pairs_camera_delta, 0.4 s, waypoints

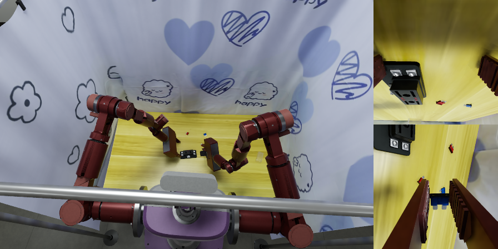R 102 133 1283, -31 -23 92, -15 -94 -29, 18. L -50 151 1362, 43 42 80, -11 -85 51, 91. Camera 1270, 2 -50 -86

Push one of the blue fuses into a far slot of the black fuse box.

R: position x=-70 y=-4 z=+13 rotation rx=-0.5 ry=-13.8 rz=+16.8 grip=-18 | L: position x=+0 y=+0 z=+0 rotation rx=+0.3 ry=+0.1 rz=+0.0 grip=+1
